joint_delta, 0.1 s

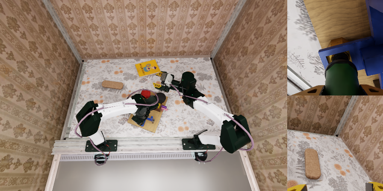R joints 26 72 45 21 -38 -29, 308 -45 293, 44 89 -9, 83 -37 42, 47. L joints -62 95 69 -64 0 -114, 137 48 95, 0 0 -100, 79 -61 0, 26. Camera -169 16 958, 49 2 -87, -1 -100 -3

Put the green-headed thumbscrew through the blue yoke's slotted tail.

R500500500500500500501 L501502492511501501474
